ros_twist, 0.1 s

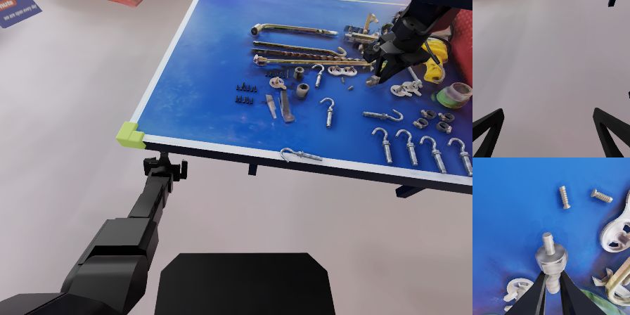R 683 -360 26, 1 1 -100, 95 32 2, 14. L 606 282 -289, 83 11 -55, 1 -98 -18, 99. Base. Camera 219 25 407, 50 0 -87, 0 -100 0

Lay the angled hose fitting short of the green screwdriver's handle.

right_twist: {linear: {x: 0.000, y: -0.004, z: -0.010}, angular: {x: 0.00, y: 0.00, z: 0.00}}
right_gripper: {position: 0.027}
left_twist: {linear: {x: 0.000, y: 0.000, z: 0.000}, angular: {x: 0.00, y: 0.00, z: 0.00}}
left_gripper: {position: 0.099}
cmd_vel: {linear: {x: 0.000, y: 0.000}, angular: {z: 0.00}}
